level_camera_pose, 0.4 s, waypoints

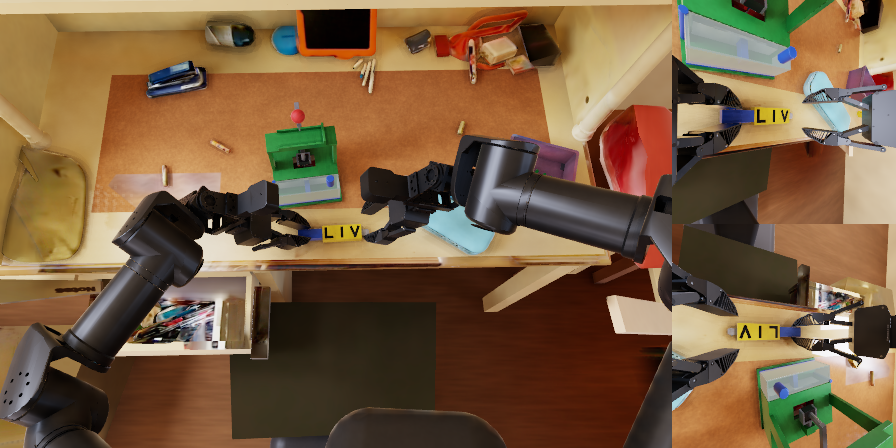R 66 924 321, -50 86 -3, -5 0 100, 45. L -67 954 313, 72 70 4, 5 0 -100, 20. Camera 974, 0 94 33, 100 0 0
R516731330450586497495500600045 L483738328572570504505500400020

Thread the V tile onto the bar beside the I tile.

R512722334438578509509495599045 L481730329572570504505500400000
